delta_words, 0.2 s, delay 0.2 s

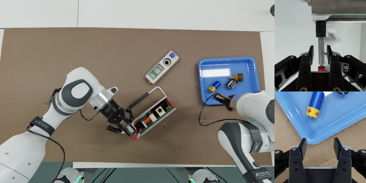R 414 740 39, 9 98 16, 89 -1 -45, 53. L -33 672 -100, 64 27 -72, 75 -2 66, 30. Camera 867, 0 99 11, 100 0 0

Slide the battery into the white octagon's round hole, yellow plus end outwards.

R right 1 down 39 away 36 tipaway 4 cw 12 tipright 3 open 3 L left 13 up 50 away 12 tipnear 2 ccw 4 tipleft 2 close 1
